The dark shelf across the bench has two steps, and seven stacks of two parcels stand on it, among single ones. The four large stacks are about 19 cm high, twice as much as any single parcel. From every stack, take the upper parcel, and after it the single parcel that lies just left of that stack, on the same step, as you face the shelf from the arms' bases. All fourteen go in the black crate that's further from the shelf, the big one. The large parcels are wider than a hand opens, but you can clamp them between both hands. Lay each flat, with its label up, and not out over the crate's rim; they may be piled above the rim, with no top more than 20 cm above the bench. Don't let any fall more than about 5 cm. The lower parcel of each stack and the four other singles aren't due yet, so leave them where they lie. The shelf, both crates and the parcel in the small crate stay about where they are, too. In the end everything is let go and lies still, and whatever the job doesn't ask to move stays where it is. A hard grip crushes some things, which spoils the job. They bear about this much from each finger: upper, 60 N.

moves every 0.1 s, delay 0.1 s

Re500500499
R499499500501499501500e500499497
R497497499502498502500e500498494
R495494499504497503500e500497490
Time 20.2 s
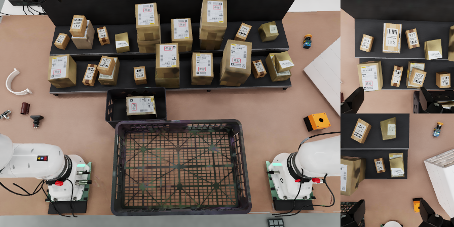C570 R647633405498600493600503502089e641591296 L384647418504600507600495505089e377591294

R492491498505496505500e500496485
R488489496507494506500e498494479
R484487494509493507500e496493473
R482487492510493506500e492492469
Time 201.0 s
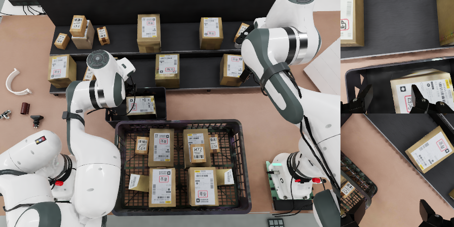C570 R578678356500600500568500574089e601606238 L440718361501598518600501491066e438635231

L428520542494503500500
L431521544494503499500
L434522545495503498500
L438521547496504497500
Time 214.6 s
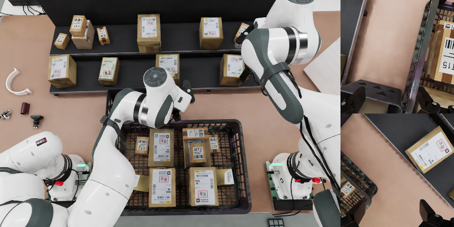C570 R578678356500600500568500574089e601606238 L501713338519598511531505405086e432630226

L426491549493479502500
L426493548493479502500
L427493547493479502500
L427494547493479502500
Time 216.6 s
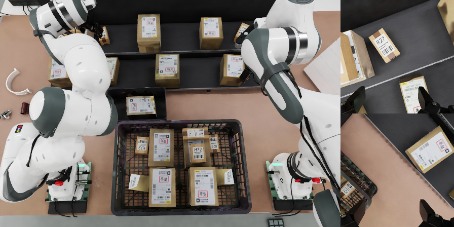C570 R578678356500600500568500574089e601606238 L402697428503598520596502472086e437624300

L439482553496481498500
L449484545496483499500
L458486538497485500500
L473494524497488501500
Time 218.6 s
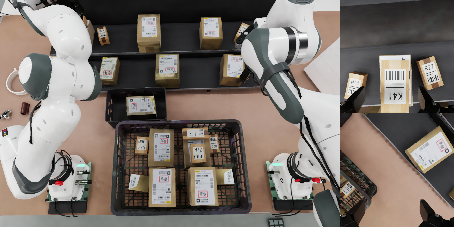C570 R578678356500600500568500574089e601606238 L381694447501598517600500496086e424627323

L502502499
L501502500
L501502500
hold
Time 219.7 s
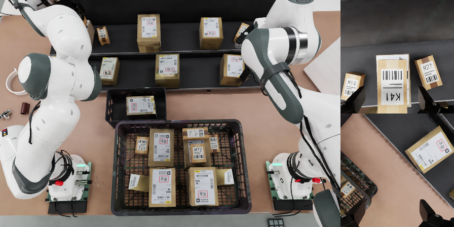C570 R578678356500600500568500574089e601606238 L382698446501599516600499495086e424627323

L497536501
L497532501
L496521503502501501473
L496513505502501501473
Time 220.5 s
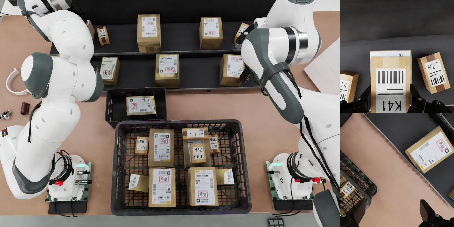C570 R578678356500600500568500574089e601606238 L382707445502599515600499497059e425629324

L496506505502502501500
L496504503
L497502502
L498499501
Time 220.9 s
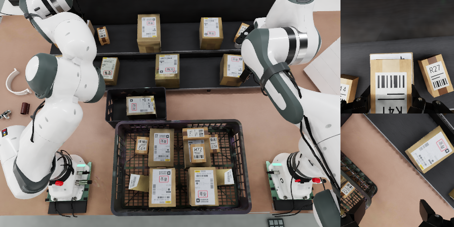C570 R578678356500600500568500574089e601606238 L381709447501599517600500495059e426631324

hold
L501498499500500500460
L502499499500500500460
L504490498500500500460
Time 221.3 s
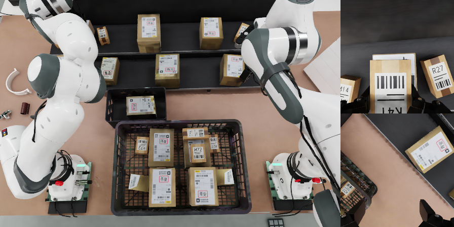C570 R578678356500600500568500574089e601606238 L380709447500599517600501495057e426632324

L505481496500500499460
L509473488500502499460
L512470479499503499460
L524479464498508499490
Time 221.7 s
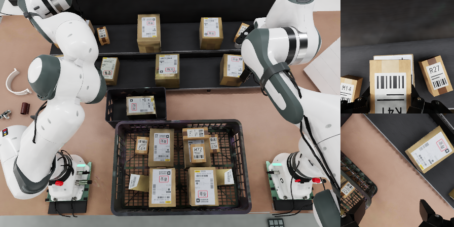C570 R578678356500600500568500574089e601606238 L382703447499598519600502494057e428631321

L532490450498512498490
L542501434497517498490
L548508423497519498490
L550512418497521498490
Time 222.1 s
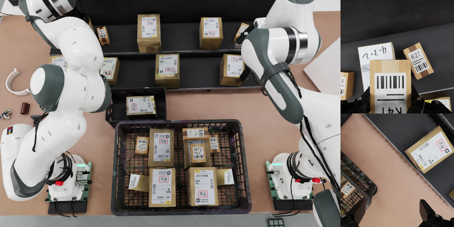C570 R578678356500600500568500574089e601606238 L393699434502598519598502479057e435627308

L550514415497521499490
L549516416497522499490
L548517417497522499490
L547519419496522499490
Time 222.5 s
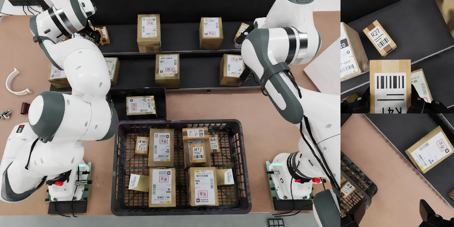C570 R578678356500600500568500574089e601606238 L411700413506598519591502458057e441622286

L546520420496522499490
L544520421496522500490
L543520421496522500490
L543520421497522500490
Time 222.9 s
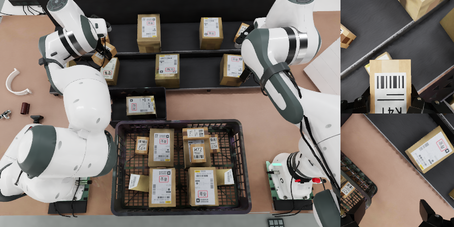C570 R578678356500600500568500574089e601606238 L427703392511598516579502439057e440620264

L543521421497522500490
L543521422498521501490
L543521423498521502490
L541520425499521503490
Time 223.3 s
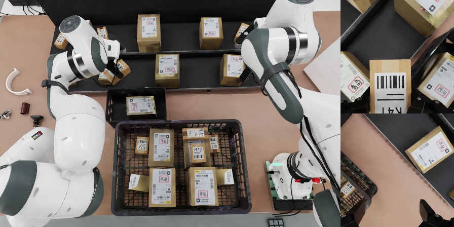C570 R578678356500600500568500574089e601606238 L443706369516598511563499422057e434619243

L540520426500521503490
L538519427500521503490
L537519427500521504490
L537519428500521504490e473523451
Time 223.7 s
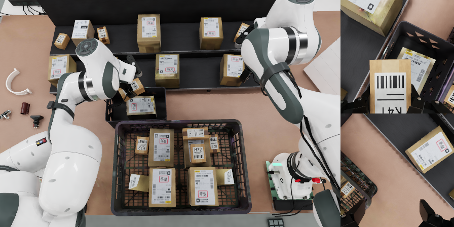C570 R578678356500600500568500574089e601606238 L460708348519598508544499410057e425621227

L538519428499521504490
L539521428499521504490
L540523429500521505490
L539523431500520505490
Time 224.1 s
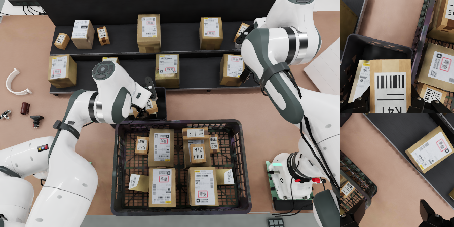C570 R578678356500600500568500574089e601606238 L476710327521598504522500403057e415625215

L539522434500520505490
L532528447500517505490
L525534458500514505490
L513537476500509505490
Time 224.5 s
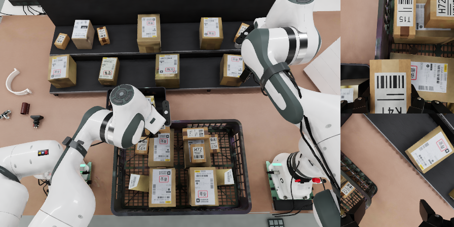C570 R578678356500600500568500574089e601606238 L488715308521598501504500400057e409628209

L503537488500505505490
L498529496500502504490
L496521500500501504490
L495516502500500504490
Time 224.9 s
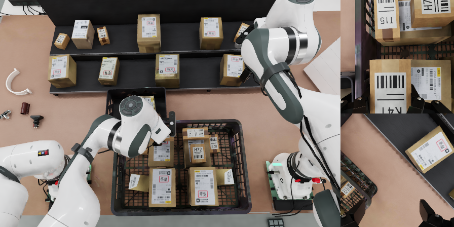C570 R578678356500600500568500574089e601606238 L490720305520598500499500400057e409629208

L494514502500500504490
L495513501500500504490
L495513501500500504490
L496512501500500503490
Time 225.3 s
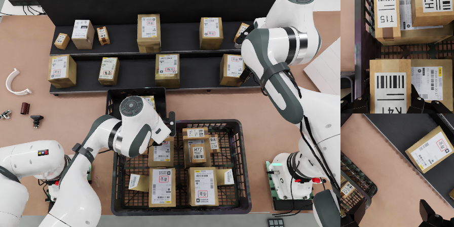C570 R578678356500600500568500574089e601606238 L490722305519598500500500400057e410629208

L497508501
L499503501
hold
L502498499
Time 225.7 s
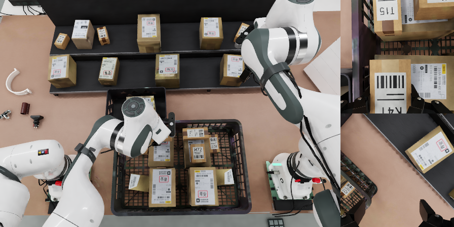C570 R578678356500600500568500574089e601606238 L489724305517599500500500400057e411630208

L502499499
hold
hold
hold
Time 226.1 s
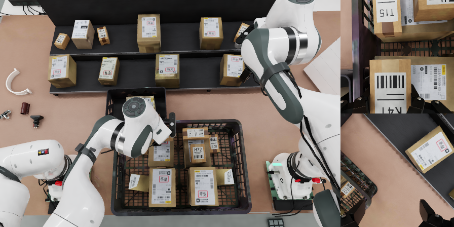C570 R578678356500600500568500574089e601606238 L489724305517598501499501400057e411630208

hold
L500506500
L500512500
L499518500499501500490
L499521501
L499519502
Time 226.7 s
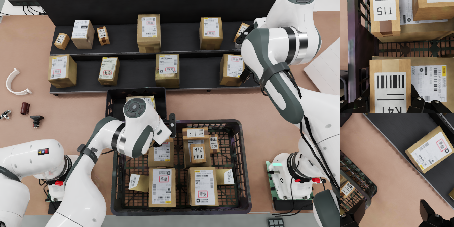C570 R578678356500600500568500574089e601606238 L489728305517598499499499400057e412631209

L499516502
L499510501501501500519
L499505501501501500519
L500502501501501500519
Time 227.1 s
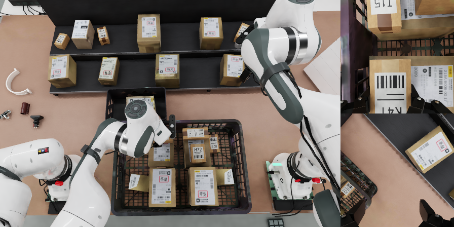C570 R578678356500600500568500574089e601606238 L489731305517598499499499400062e414632209

L500502501501500500514
hold
hold
hold
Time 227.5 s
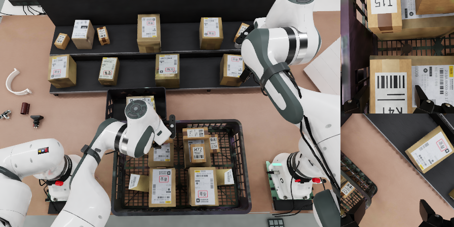C570 R578678356500600500568500574089e601606238 L489732305517599499499499400076e414632209

hold
hold
hold
hold
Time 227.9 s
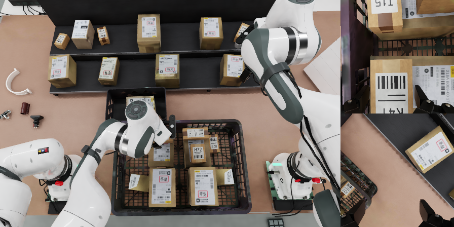C570 R578678356500600500568500574089e601606238 L489732306517599500499500400076e414632209

hold
L497490496
L495480494
L492468496
L487460498500499501500
L471466512499495502500
L458476525499490503500
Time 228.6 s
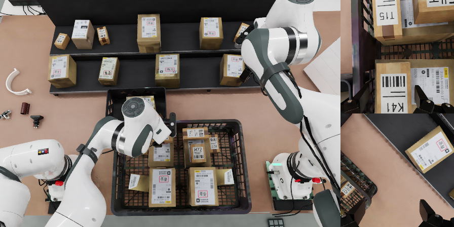C570 R578678356500600500568500574089e601606238 L490722307521598501498501400076e412630209

L440486541498486504500
L429492552498483504500
L425494558498481504500
L424495559497481504500
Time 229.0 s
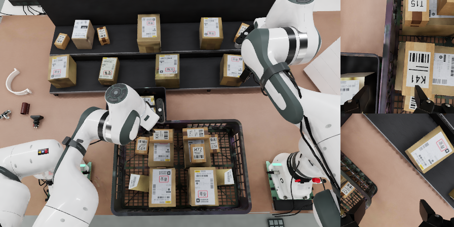C570 R578678356500600500568500574089e601606238 L475718322521598504514502401076e413628211

L424495559497482504500
L425495559497483504500
L425496558496483503500
L427496558496483502500
